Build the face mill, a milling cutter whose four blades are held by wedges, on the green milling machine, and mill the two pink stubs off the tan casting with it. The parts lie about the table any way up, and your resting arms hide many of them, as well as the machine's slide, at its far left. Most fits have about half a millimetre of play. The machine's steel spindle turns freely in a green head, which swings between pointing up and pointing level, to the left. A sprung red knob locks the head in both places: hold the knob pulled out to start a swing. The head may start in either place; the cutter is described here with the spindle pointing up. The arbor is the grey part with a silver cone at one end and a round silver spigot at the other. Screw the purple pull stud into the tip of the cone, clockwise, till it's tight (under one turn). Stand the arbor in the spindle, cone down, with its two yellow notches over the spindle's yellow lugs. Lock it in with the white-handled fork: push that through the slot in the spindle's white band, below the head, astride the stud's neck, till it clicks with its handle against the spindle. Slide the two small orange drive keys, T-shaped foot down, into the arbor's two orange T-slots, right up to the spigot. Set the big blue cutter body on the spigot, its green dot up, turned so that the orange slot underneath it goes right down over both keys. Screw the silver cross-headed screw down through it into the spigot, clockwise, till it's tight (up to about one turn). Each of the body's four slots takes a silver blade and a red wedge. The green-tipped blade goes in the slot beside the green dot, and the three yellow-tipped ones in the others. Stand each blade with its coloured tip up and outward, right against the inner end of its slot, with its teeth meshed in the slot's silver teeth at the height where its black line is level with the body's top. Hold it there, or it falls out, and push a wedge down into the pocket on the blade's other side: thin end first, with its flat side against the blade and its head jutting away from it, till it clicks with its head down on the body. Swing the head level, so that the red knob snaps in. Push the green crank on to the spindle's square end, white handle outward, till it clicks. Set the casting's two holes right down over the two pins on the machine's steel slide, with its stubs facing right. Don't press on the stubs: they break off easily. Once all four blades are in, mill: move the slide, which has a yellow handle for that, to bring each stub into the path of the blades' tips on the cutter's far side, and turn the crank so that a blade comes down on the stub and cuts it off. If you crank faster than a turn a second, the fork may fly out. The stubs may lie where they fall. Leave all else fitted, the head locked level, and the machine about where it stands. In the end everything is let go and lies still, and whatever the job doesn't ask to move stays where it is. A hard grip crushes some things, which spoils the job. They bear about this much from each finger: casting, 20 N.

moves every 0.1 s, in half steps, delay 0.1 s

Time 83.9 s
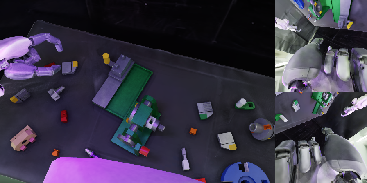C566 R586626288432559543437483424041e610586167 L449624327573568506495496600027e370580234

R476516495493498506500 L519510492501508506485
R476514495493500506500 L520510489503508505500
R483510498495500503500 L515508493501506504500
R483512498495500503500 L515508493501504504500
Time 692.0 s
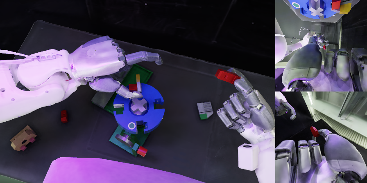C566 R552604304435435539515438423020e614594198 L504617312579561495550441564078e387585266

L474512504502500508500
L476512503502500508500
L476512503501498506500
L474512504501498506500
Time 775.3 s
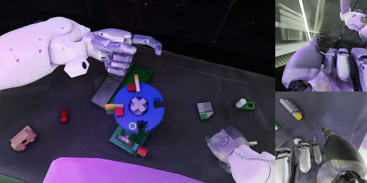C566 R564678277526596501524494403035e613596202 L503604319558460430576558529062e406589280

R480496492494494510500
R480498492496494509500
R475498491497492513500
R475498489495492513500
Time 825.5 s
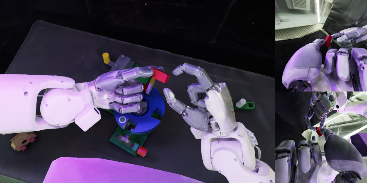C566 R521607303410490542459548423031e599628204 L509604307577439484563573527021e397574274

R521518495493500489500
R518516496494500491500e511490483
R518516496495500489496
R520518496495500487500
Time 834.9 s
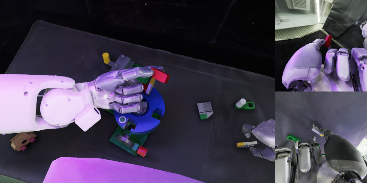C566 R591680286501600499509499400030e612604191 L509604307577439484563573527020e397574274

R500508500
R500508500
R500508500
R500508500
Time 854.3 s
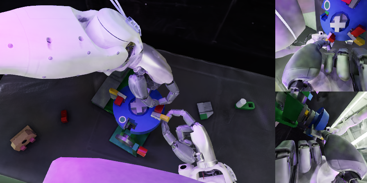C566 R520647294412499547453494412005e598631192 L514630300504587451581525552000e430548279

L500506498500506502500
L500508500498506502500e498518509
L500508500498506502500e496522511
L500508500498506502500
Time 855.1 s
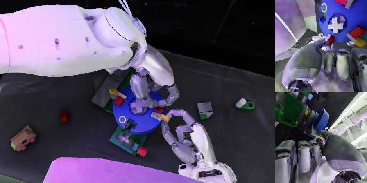C566 R520647294412499547453494412005e598631192 L514632300499587450584528546000e431551281

hold
hold
hold
hold
L500504500
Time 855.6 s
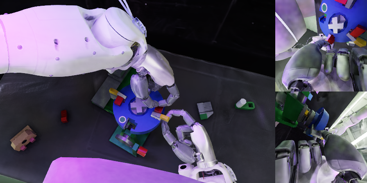C566 R520647294412499547453494412005e598631192 L514632300499587450584528546000e430552281

L500506500
L500506500
L500506500
L500508500e489520507
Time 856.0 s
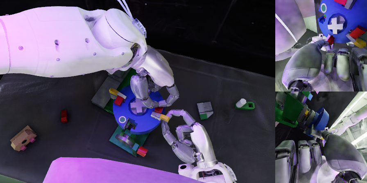C566 R520647294412499547453494412005e598631192 L514633300499587450584528546000e430552282

L500506500e485522507
L498506500
L500506500
L500506500
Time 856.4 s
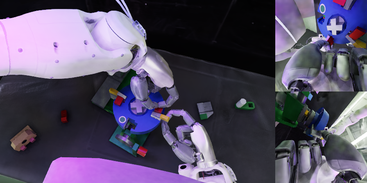C566 R520647294412499547453494412005e598631192 L514634300499587450584528546000e429555282

L500506500
L500508500
L500508500e491518506
L500508500e489520507
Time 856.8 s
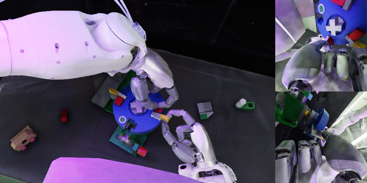C566 R520647294412499547453494412005e598631192 L515635300499587450584528546000e429556283

L498508500
L498506498
L500500500
L500500500
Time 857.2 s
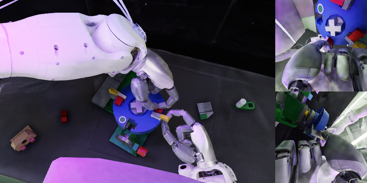C566 R520647294412499547453494412005e598631192 L515636300499587450584528546000e428558283

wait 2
L498504498
L498506498
L498506498
L498508498
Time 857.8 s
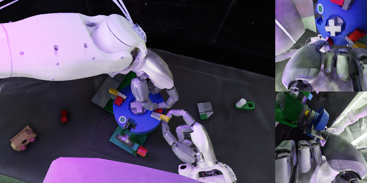C566 R520647294412499547453494412005e598631192 L515636300499587450584527546000e427558284

L495510497
L495508497e488516503
L496506499e491516504
L496506499
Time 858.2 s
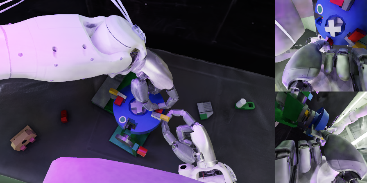C566 R520647294412499548453494412005e598631192 L515637300500587450584527547000e426560284

L496506499
L496506499
L496506499
L496506499
L498506498
L498506498
L496506499
L496506499
L496506499
L496506499
L496506499
L496506499
L496506499
L496506499
L496506499
L496506499
R500500500500500500519 L496506499
R500500500500500500519 L496506499
R500500500500500500511 L498504498
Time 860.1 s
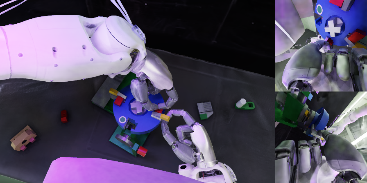C566 R520647294412499548453494412013e598631192 L514638300499587450584528546000e426560284

hold
hold
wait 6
L498502498
L498504498
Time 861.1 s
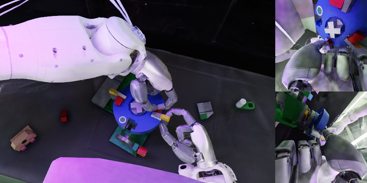C566 R520647294412499548453494412019e598631192 L514638299499587450584528546000e426560284

L498506500
L496508499
L496506499
L496504501
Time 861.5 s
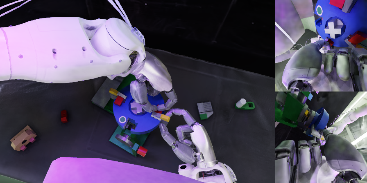C566 R520647294412499548453494412019e598631192 L514638299499587450584527546000e426561284

L496504501
L496506501e494508501
L496506501e494508501
L496504501
L496504501
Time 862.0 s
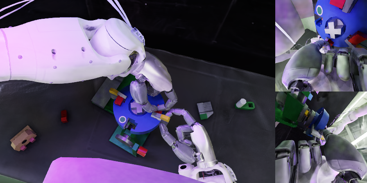C566 R520647294412499548453494412019e598631192 L514638299500587450584527546000e425562284

L496504501
L496508501
L494510499
L494510499
L494508501
L494508501
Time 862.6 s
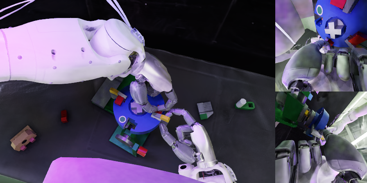C566 R520647294412499548453494412019e598630192 L514638299500586450585527546000e425562284

L494508501
L494508501
L494508501
L494508501
L494508501
L494508501
R503500497 L496500501
R507500494 L497494503
R509500496 L497490503
R509500496 L500488502
R507500496 L500488502
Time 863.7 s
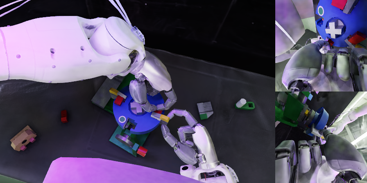C566 R522647293412499547453494412019e599630191 L514637299499587450584528546000e425561284

R507500496 L500490502
R507500496 L500490500e492508500
R505500497 L502490500e490510500
R505500497 L500494502
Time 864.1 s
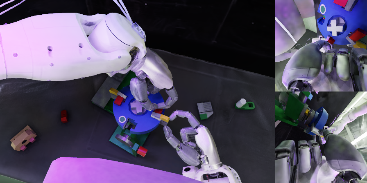C566 R523647292412499547453494412019e599629190 L514635299499587450584528546000e424561284

R505500497 L500494502
R503500497 L500492502
R503500497 L500492502
R506500499 L500492500
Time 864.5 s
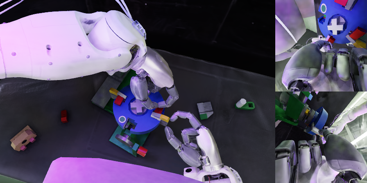C566 R524647291412499547453494412019e600628190 L514633300499587450584528546000e424561284

R506500499 L500492500
R503500497 L500492500
R503500497 L500492500e492510502
R506500499 L500492500e492512502
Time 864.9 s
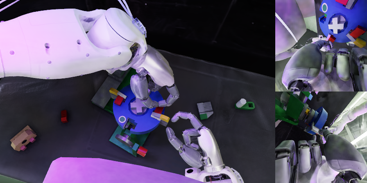C566 R525647291412499547453494412019e600627189 L514632300499587450584528546000e424561284

R506500499 L498496502
R503500497 L500496502
hold
hold
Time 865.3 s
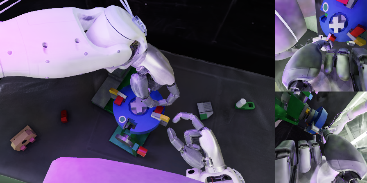C566 R525647290412499547453494412019e601627189 L514631300499587450584528546000e423562284

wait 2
R510508506500496490500
R517514511498494480500
R517514513495494479500
R517514513497492478540
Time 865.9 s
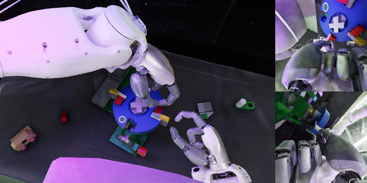C566 R528649292411508545455498411019e602624190 L514631300499587450584528546000e423562284

R519516512497492476540
R517516513495494477538
R517514513497494478522
R519516512497492476510
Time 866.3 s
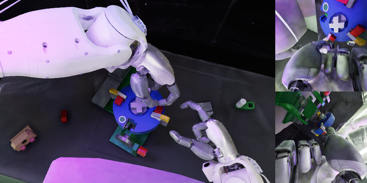C566 R531652295411525539460502408073e605621192 L514631300499587450584528546000e423562284

R517516513495494479500
R517514513497494478500
R519516512497492476500
R517514513495494479500
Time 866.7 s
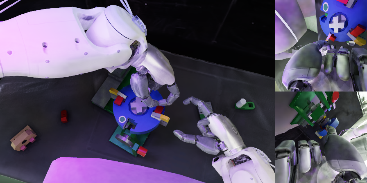C566 R535655297415541534466506406077e606618194 L514631300499587450584528546000e423562284

R517514513495494479500
R519516512497492476500
R517514513497494478500
R517514513497494478500
